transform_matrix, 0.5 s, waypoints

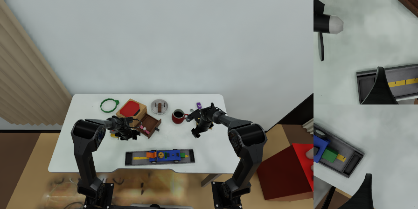R 312 -225 167, 2 -1 -100, 59 -81 2, 74. L 301 180 111, 8 -17 -98, -2 -98 17, 47. Camera -110 18 1065, 57 1 -82, 0 -100 -1
right matrix: 0.808 0.589 0.020 0.312 0.589 -0.808 -0.010 -0.225 0.010 0.020 -1.000 0.167; gripper: 0.074
left matrix: 0.996 -0.018 0.085 0.301 -0.003 -0.985 -0.173 0.180 0.087 0.172 -0.981 0.111; gripper: 0.047

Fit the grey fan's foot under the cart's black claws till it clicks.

right matrix: 0.808 0.589 0.020 0.312 0.590 -0.808 -0.011 -0.225 0.009 0.021 -1.000 0.167; gripper: 0.075
left matrix: 0.707 0.705 0.051 0.336 0.706 -0.708 -0.006 0.256 0.031 0.040 -0.999 0.113; gripper: 0.048
